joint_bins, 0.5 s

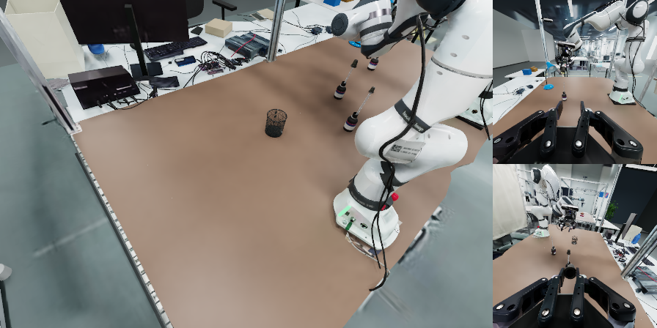R joints 8 -3 -14 -125 65 98 -132, 502 -341 378, -2 90 -43, 98 10 16, 27. L joints -46 6 4 -123 -106 132 128, 426 -26 363, 2 -96 -26, -100 -2 0, 41. Camera -57 1143 755, 46 -46 -76, -63 -77 8

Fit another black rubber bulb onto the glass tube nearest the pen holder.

137 131 136 100 181 120 111 0 129 133 127 130 111 117 140 118
